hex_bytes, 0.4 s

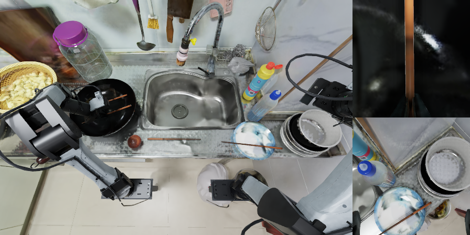R 404 375 207, 34 83 45, 79 0 -61, 98. L -363 664 329, 46 87 18, 37 -1 -93, 6. Camera 709, -2 91 42, 100 2 0

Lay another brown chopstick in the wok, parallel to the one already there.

80080080080080080000080C7D67F48277EB81CFFF
